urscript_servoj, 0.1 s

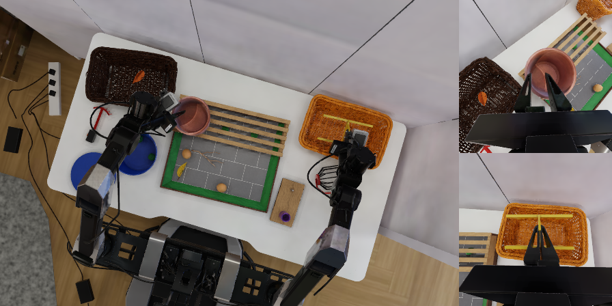R joints -4 137 -114 15 6 -6, 599 -373 190, 80 2 -60, 4 -100 2, 4. L joints -9 135 -115 29 -23 20, 531 165 185, 53 -49 -69, -65 -76 4, 29. Camera 395 -37 1415, 3 1 -100, 27 -96 0
servoj([-0.0761, 2.3895, -1.9857, 0.2663, 0.0978, -0.0982]) # right
rq_move(245) # right
servoj([-0.1599, 2.3555, -2.0050, 0.5093, -0.4040, 0.3459]) # left
rq_move(180) # left

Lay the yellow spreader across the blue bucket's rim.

servoj([0.0009, 2.2537, -1.7236, 0.1698, 0.1954, -0.1928]) # right
rq_move(255) # right
servoj([-0.1334, 2.2718, -1.8415, 0.4313, -0.6324, 0.5554]) # left
rq_move(177) # left
